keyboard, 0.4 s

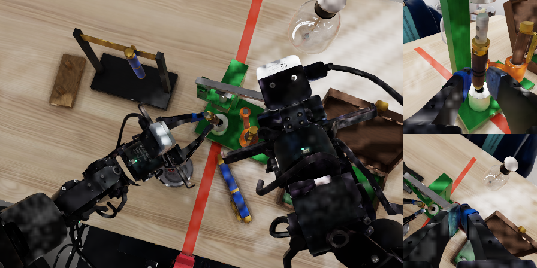R 97 507 165, -6 65 76, 94 -23 26, 0. L 10 720 185, 85 5 52, 52 3 -85, 15. Camera 818, 0 98 22, 100 0 0

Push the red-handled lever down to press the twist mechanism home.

L> x15
